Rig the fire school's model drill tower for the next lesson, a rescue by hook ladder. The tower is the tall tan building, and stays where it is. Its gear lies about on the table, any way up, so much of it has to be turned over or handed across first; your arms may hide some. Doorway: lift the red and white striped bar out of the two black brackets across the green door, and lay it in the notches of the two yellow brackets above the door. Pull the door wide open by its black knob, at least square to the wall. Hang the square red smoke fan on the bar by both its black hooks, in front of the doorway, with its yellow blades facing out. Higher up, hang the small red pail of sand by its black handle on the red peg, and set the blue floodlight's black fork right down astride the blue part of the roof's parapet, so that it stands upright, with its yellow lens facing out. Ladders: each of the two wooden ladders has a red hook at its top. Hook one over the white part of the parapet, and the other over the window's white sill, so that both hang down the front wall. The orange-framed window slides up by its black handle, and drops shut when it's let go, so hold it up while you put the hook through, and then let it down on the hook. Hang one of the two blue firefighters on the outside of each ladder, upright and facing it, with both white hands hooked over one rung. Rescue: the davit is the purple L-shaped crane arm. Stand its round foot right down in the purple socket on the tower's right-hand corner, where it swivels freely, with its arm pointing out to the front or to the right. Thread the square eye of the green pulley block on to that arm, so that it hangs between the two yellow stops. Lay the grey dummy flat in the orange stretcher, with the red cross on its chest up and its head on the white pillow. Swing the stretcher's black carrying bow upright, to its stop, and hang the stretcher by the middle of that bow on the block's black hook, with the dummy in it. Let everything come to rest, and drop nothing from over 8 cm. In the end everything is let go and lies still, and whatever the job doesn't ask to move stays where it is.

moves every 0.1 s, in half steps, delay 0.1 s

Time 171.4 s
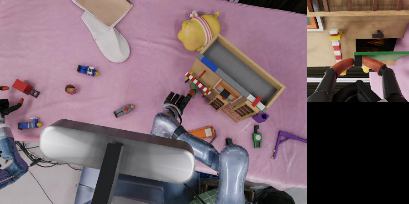C579 R535757307557500582499600501014e546682242 L364771306548551571420491560062e377697221

R457500522505506505500
R460500526505506505500
R473500519503502506500
R483500517503502506500
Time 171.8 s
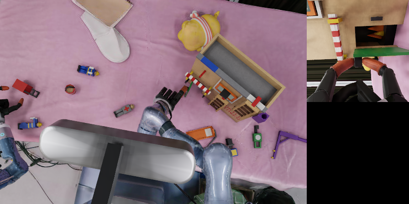C579 R529757310563500578496600503014e537683243 L364771306548551571420491560062e377697221

R483500519503504506500
R483500519503504504500
R487500517503502504500
R488500514503502504500
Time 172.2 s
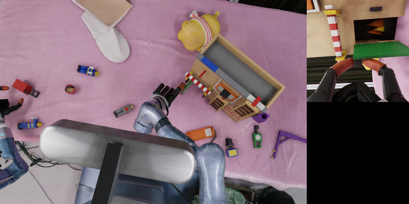C579 R527757313565501576494600504015e533682243 L364771306548551571420491560062e377697221

R488500514503502504500
R490500512
R490500512503502504500e484488503
R490500514e480488504
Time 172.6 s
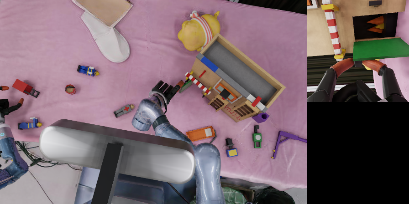C579 R526757315567501574493600505015e530682243 L364771306548551571420491560062e377697221

R492500512
R491500508
R493500507
R493500507
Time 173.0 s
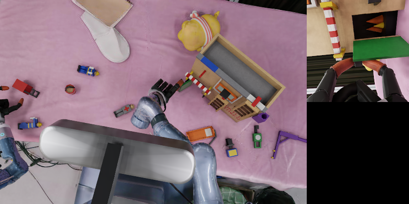C579 R526757316569501573492600506014e528681244 L364771306548551571420491560062e377697221

R493500505
R493500505
R493500505
R493500505
R493500505
R493500505 L505502503
R493500505 L507506507
R493500505 L508506509
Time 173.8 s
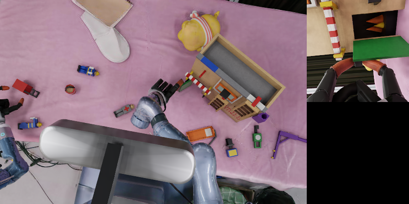C579 R525757316569501573492600506014e528681244 L365771307548551571420491560062e378697222

R493500505 L506506509
R493500505 L506506509
R493500505 L507506507
R493500505 L507506507
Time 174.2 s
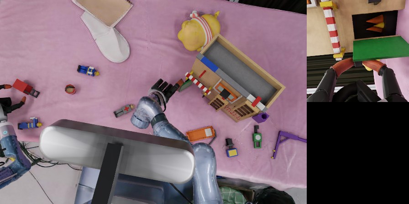C579 R525757316569501573492600506014e528681244 L366773309548551571421491560062e380699223

R493500505 L506508509
R493500505 L506506509
R493500505 L506506509
R493500505 L506506509
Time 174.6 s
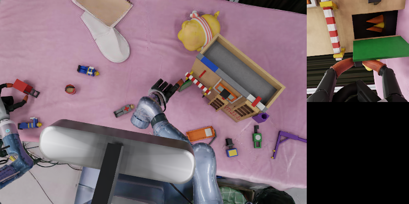C579 R525757316569501573492600506014e528681244 L367774310548551571421491560062e381700224

R493500505 L505506507
R493500505 L503502504500502500460
R493500505 L500500500498502500460
R493500505 L500500500498500502460
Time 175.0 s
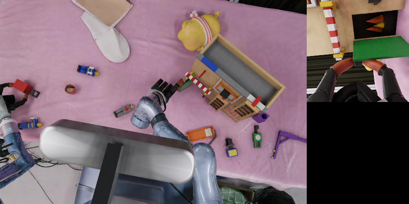C579 R525757316568501573492600506014e528681244 L368775311548551571421491560050e383701225

R493500505 L500500500500500500460
R493500505 L500500500500500500460
R493500505
R493500505
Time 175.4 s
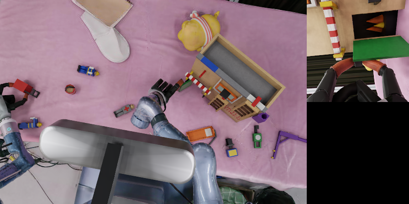C579 R525757316568501573492600506014e528681244 L368775311548551571421491560050e382701225

R493500505
R493500505
R493500505
R493500505
R493500505
R493500505
R493500505502498502516 L500480500
R493500505502498502516 L500460500
R479500496502498500507 L507440505499500492490
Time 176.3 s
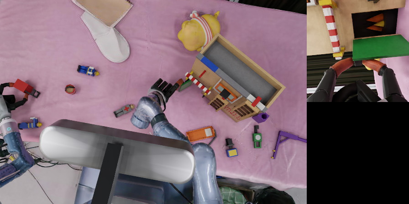C579 R525757317568501574491599507018e528681244 L369773311549552570421491561050e380698225

R470502481 L520434509495502487490
R473502485 L518450509498502488490
R481500487496498499500 L528460507496502489490
R483500485493498497500 L546460506493504485490
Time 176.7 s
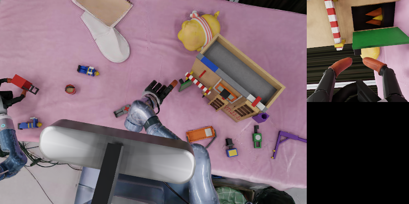C579 R519757315566500575492599507020e525681243 L373762312553551568422499563050e371688225

R480502481493496497500 L557452510494506481490
R487502486 L534470508496502489490
R495502487493496495508e494486503 L538476507494502489490
R499500484490492492508e497484505 L554472506493504485490
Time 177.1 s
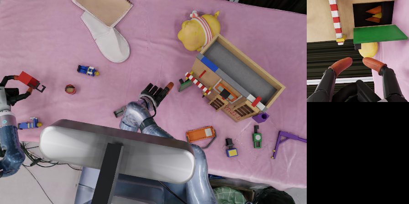C579 R516757312564502577494600502021e523680243 L382755313560549563424510565050e368680226

R501496486490490492506 L567462508493504483490
R502496489493494495500 L543476504494502489490
R506498487493494495509 L544478506496502489490
R511498484490490492508 L556478504493502485490
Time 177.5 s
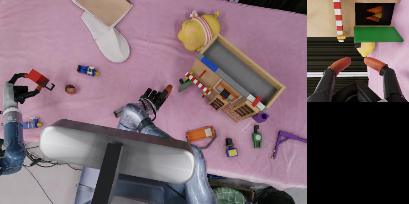C579 R515757310558504581499600496026e523678244 L393750314566546559427520565050e367674230

R512500479488488490506 L570470505491504483490
R510500486493494493500 L543480504494502491490
R513498483491494494508 L545482504496502489490
R516498479488488492508 L557482502491502485490
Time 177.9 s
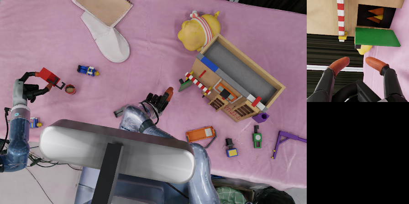C579 R516757307552506585505599490031e525677244 L404747314571543555431530566050e368671234

R518498476486488490506 L574476503491504483490
R514498485491492494500e509482506 L547484501494502491490
R515498483491492494509e511482506 L547488499494502491490
R519494482488486490508 L559486499492500487490
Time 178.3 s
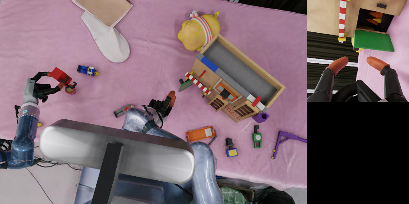C579 R518757303544511589512598482036e528675245 L415744313576540551435540565050e370669239

R524496475486486488505 L575482500491502483490
R519498482490492492500 L549488499494502489490
R519498482490492492509 L548490497492502489490
R523498480486488490509 L562492495490502488490
